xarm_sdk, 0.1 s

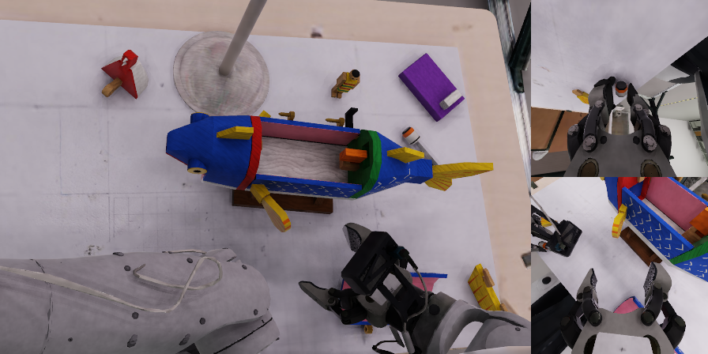R 251 -102 89, 59 59 -55, 72 -70 3, 89. L 154 127 14, -11 23 -97, -89 -45 0, 19. Camera 147 199 852, 26 -28 -92, -8 -96 27
right.set_servo_cartesian([250.8, -102.5, 89.3, 177.1, -56.5, 48.3])
right.set_gripper_position(628)
left.set_servo_cartesian([153.9, 126.8, 14.2, -179.9, 14.7, -63.4])
left.set_gripper_position(135)

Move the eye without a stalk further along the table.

right.set_servo_cartesian([250.7, -102.4, 89.3, 177.1, -56.6, 48.3])
right.set_gripper_position(633)
left.set_servo_cartesian([153.6, 126.2, 14.1, -180.0, 14.7, -63.6])
left.set_gripper_position(0)
